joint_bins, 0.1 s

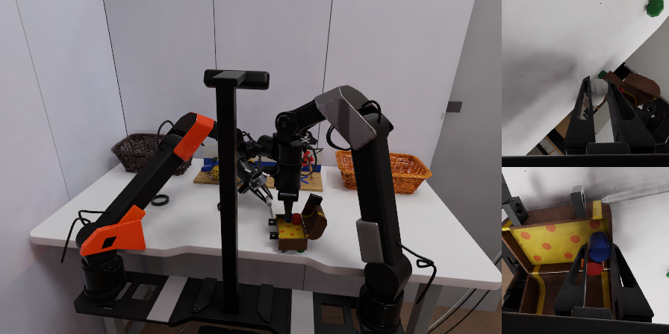R joints 51 107 -78 60 -2 -38, 182 -116 58, 0 -2 -100, 100 -3 0, 21. L joints -36 141 -116 54 -52 -39, 297 -51 33, -41 -71 -58, 17 -68 71, 15. Camera -556 -117 520, 90 13 -41, 14 -99 1

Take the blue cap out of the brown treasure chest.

128 127 116 141 128 128 0 128 128 128 128 128 128 0
